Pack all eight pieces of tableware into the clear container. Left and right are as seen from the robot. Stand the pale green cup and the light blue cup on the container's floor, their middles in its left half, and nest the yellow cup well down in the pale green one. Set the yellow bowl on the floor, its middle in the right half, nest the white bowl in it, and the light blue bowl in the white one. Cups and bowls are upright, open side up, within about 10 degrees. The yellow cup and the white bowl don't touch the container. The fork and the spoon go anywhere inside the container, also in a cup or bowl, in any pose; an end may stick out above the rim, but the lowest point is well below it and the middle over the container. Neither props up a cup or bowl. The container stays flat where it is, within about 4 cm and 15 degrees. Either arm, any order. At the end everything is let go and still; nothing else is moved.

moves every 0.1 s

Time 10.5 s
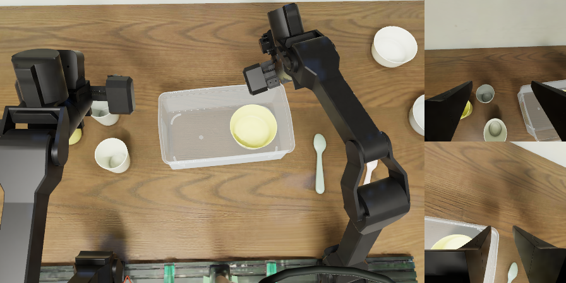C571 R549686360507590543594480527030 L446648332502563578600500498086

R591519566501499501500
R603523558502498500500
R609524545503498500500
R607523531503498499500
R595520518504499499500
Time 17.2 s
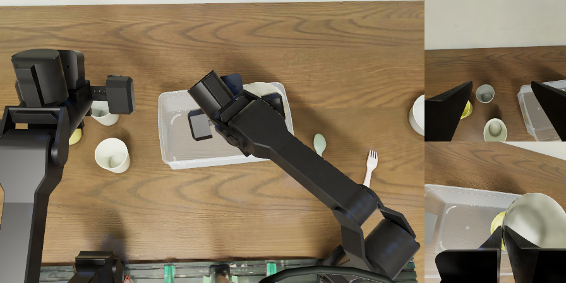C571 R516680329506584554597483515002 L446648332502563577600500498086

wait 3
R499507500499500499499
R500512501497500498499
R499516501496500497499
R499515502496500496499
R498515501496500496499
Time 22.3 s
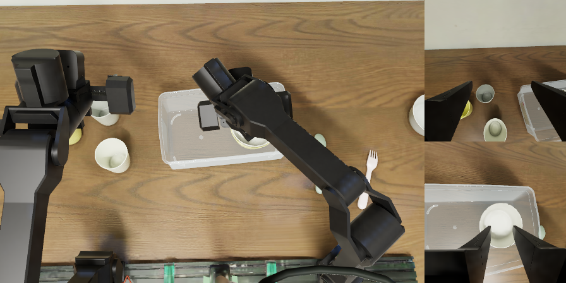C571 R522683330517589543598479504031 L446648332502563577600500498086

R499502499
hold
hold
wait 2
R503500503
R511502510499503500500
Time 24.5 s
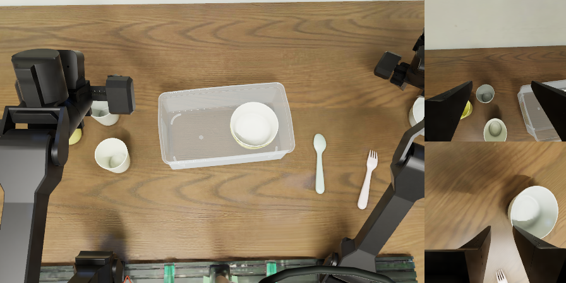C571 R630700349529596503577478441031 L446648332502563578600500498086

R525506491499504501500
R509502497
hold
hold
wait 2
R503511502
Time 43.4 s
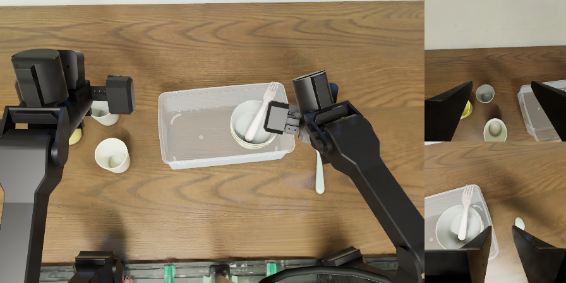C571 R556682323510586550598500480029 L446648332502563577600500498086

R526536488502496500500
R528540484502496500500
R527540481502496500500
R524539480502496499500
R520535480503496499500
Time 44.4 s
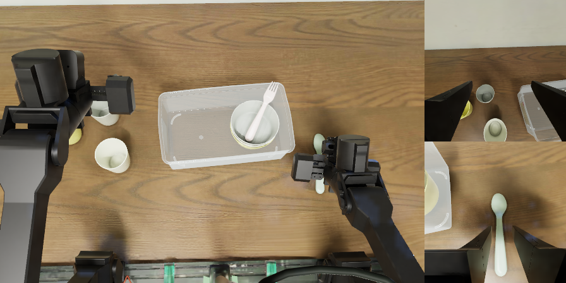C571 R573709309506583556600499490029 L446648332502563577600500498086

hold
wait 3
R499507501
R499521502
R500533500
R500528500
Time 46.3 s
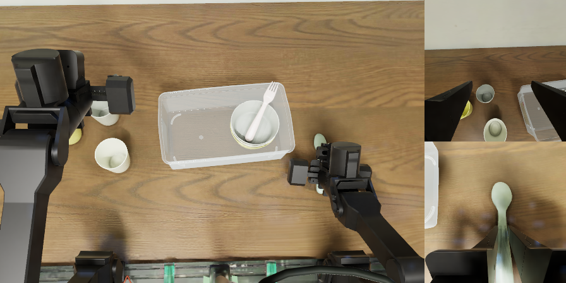C571 R572719309505583556600500491011 L446648332502563577600500498086

hold
hold
R500476499
R500452498
R488443504495494498490
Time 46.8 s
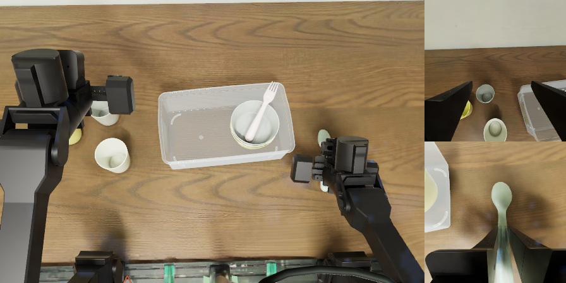C571 R572708309505584555600499492011 L446648332502563577600500498086

R476448508490487497490
R465452512489484497490
R461458512488484497490
R459459514488485497490
R459460514488485497490
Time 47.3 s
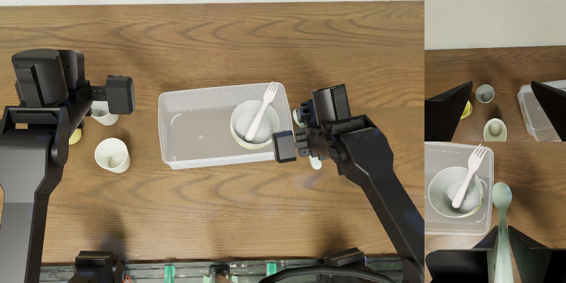C571 R554685316497593538598495519011 L446648332502563577600500498086

R475476509493491498490
R491493503498497500490
hold
hold
hold
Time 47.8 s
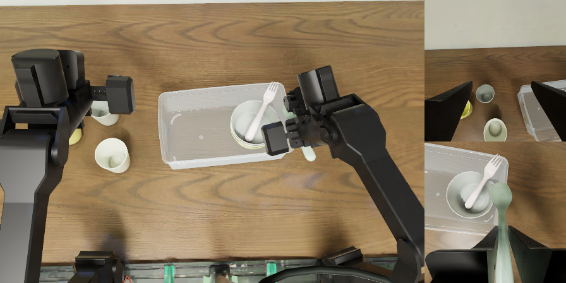C571 R550681318496594534597495524011 L446648332502563577600500498086

hold
R496503502499498499490
R487511506494492498490
R477522511489486497490
R469531513486482496490
R467536511486482496490
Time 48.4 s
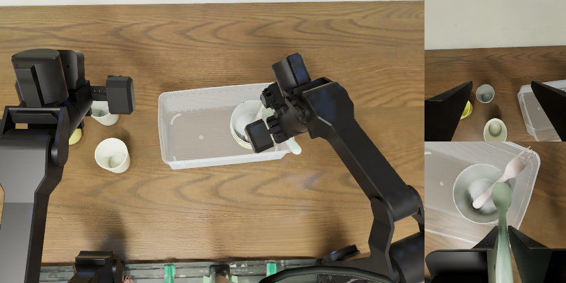C571 R541691322495598518590496543011 L446648332502563577600500498086

R471533508488484497490
R481523504492489498490
R491510502497495499490
R498502501
hold
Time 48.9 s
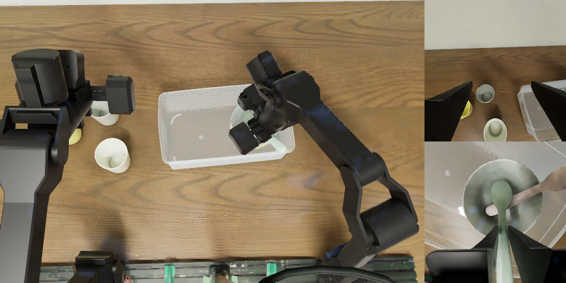C571 R534698324495600508583499555011 L446648332502563577600500498086

hold
hold
R501500500500501500520
R500500500500500500520
R500500500500500500518
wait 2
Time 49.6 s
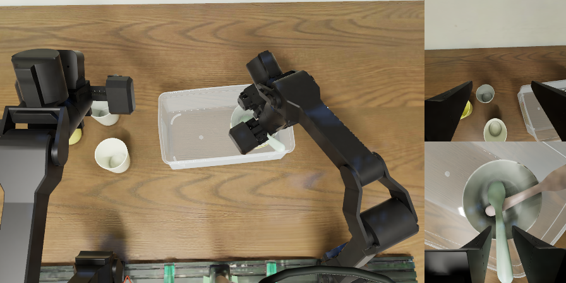C571 R534698324496600508584499555029 L446648332502563577600500498086

hold
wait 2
R506477500
R512454501
R527448503
R538456502
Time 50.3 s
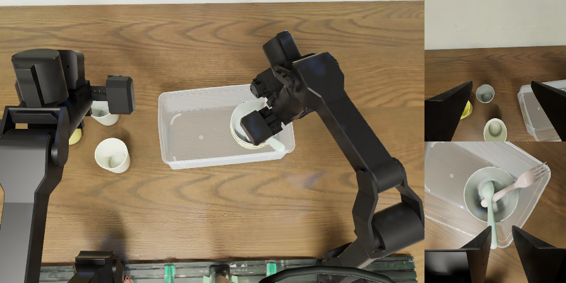C571 R541683324496600508584499554029 L446648332502563577600500498086

R543459505502500501500
R543458505505500501500
R534467505509500501500
R526476504512500501500
R521479504513500501500
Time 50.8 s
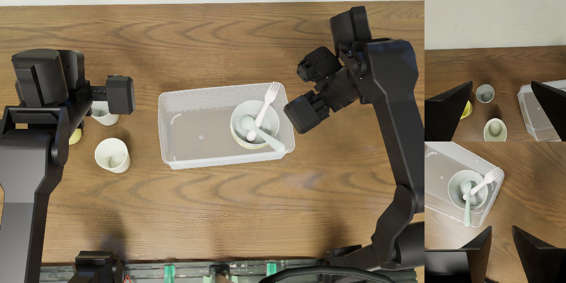C571 R559666327494598521584493553029 L446648332502563577600500498086

R521479504514500502500
R522479503515500500500
R522479503517500499500
R522479504517500498500
R522479504517500498500
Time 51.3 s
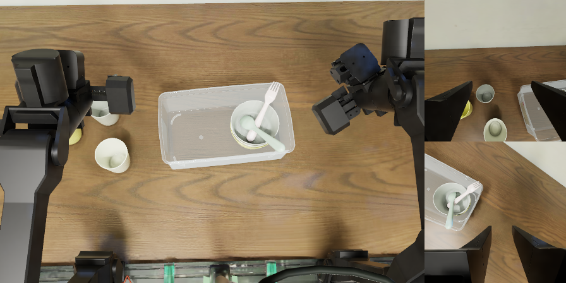C571 R570656328495588547584478550029 L446648332502563577600500498086

R513487502510500499500
R504496501504500500500
hold
hold
hold
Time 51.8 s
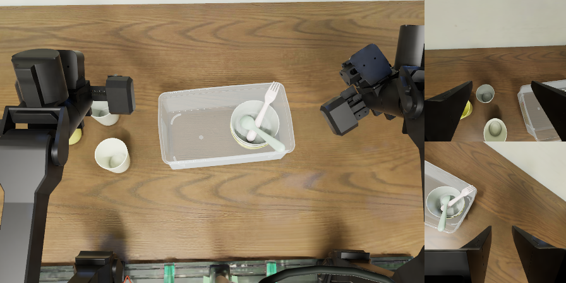C571 R572654329496585553584474548029 L446648332502563577600500498086

hold
L507536494487499499500
L520607470459496500500
L524652434438493507500
L512596447459495508500
L502550460476498508500
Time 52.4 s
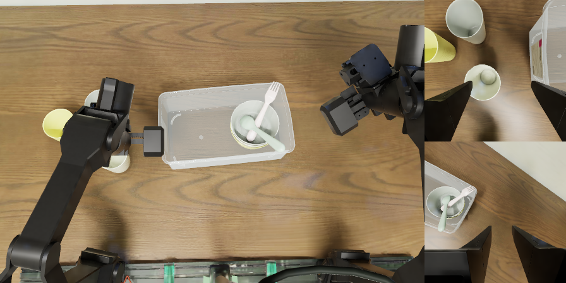C571 R572654329496585553584474548029 L453691313492596527600507503086

L500520482490499504500
L500512488494500503500
hold
hold
hold
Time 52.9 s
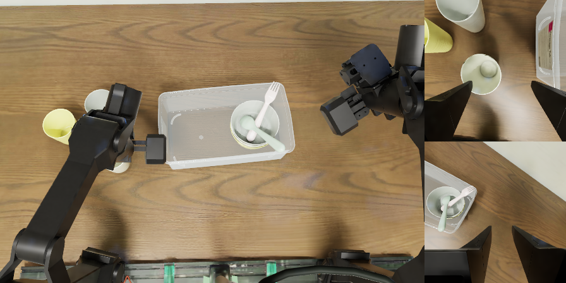C571 R572654329496585553584474548029 L453695309489597520599510503086

hold
L499510504
L496531508
L495537508
L497522503
L500506500
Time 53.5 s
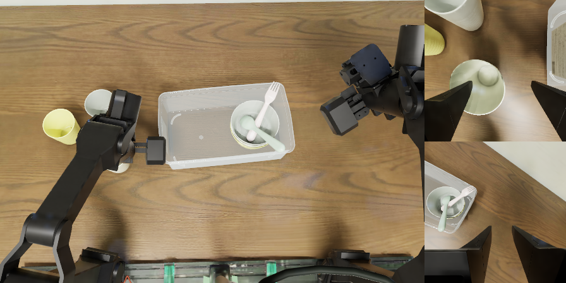C571 R572654329496585553584474548029 L451705311489597520599511503086

hold
hold
hold
L500500500500500501460
L500500500500500501460
L500501500499500500460
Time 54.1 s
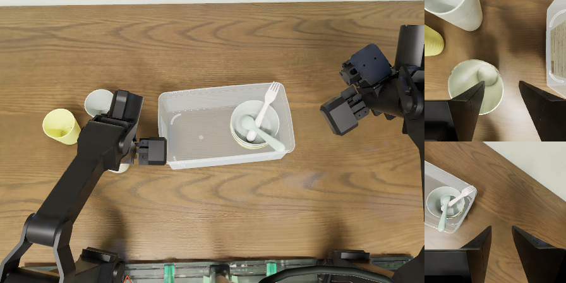C571 R572654329496585553584474548029 L452705311489597520599511502039

L499500500500499500460
L500500500500500500472
L500500500500500500484
hold
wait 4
L500476499
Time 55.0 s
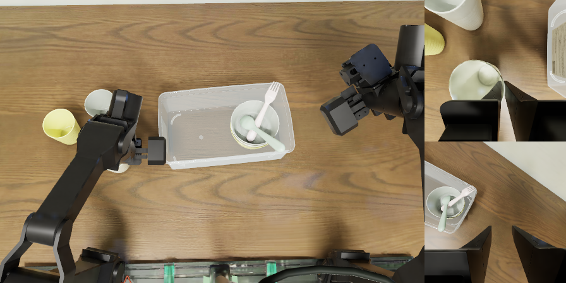C571 R572654329496585553584474548029 L452704311489597520599511503002

L500452499
L512443501500506501498
L525448502500511502498
L537453505500508501498
L540456504
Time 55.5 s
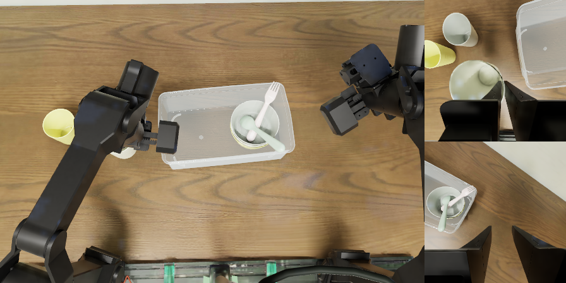C571 R572654329496585553584474548029 L462679313490597521599512492002

L525475503
L508492501
hold
hold
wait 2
L507500502
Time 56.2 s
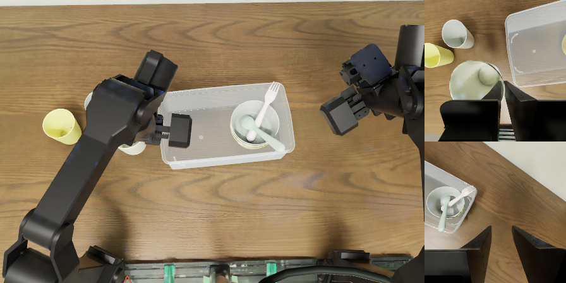C571 R572654329496585553584474548029 L467674313489597520599512493002

L526498507
L547497510
L561498509
L559500505
L541501501501500499498
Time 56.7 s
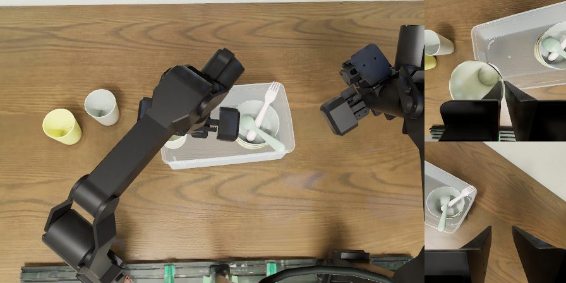C571 R572654329496585553584474548029 L491674317489597520599513493002

L518501500
L503500501
hold
hold
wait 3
L502506501
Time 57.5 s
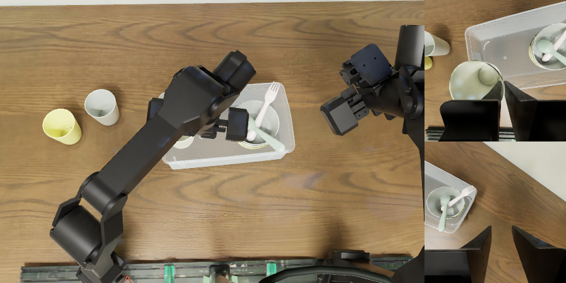C571 R572654329496585553584474548029 L493675317489597521599512493002

L504522505
L507542508
L506557508
L504560504
L500552500
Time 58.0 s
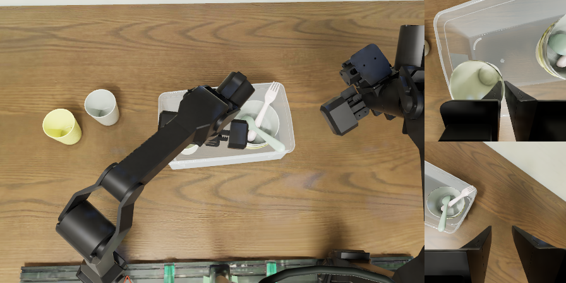C571 R572654329496585553584474548029 L495697319489597521599512493002

L499534498
L499515499
L500503501
hold
hold
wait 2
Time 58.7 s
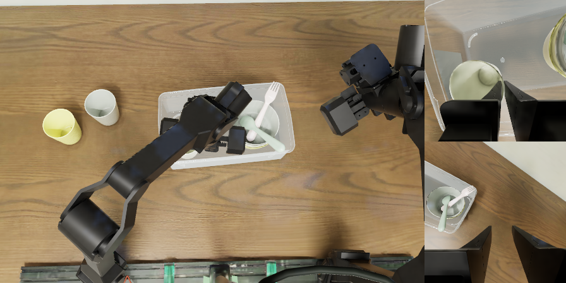C571 R572654329496585553584474548029 L495703319489597521599512493002

L500500499500499501528
L500500500500500500528
L501500500500500500523
hold
hold
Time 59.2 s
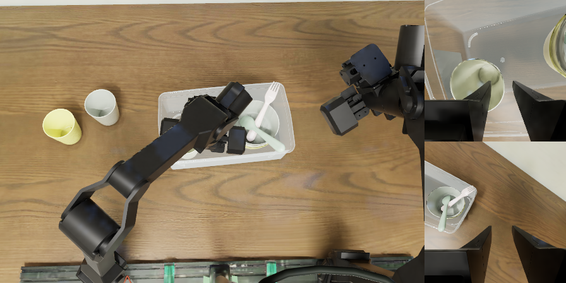C571 R572654329496585553584474548029 L495704319489597521599513493030

hold
hold
L500475500
L499452499
L487443502501492498500
L474447504501485497500
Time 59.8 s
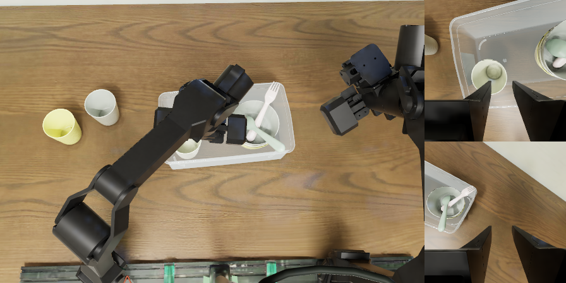C571 R572654329496585553584474548029 L492686320489597521599512500030

L481470504501488498500
L494490501501496499500
hold
hold
hold
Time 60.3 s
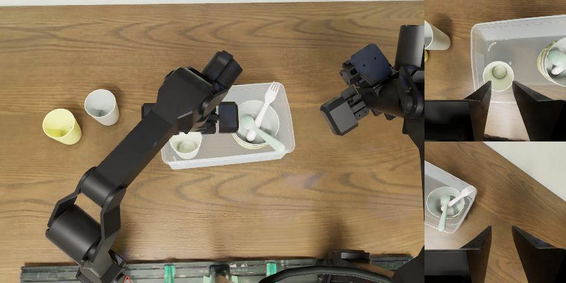C571 R572654329496585553584474548029 L489681321488597521599510507030

hold
L495501502500498499500
L485504509500492498500
L469508518500484497500
L453511524501477495500
L441515526502472494500
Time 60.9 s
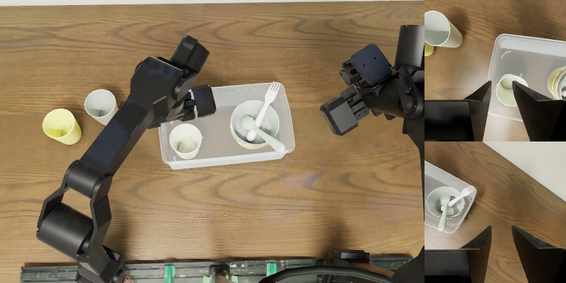C571 R572654329496585553584474548029 L475685328488597519595505531030

L432516524503469494500
L426517518503468494500
L426516512504468493500
L430515505504471494500
L440513499503475495500
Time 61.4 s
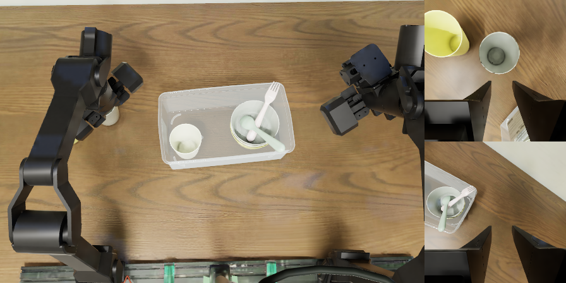C571 R572654329496585553584474548029 L439693334488598519566494575030

L454510497503480497500
L472505497502488498500
L490502499501495499500
hold
hold
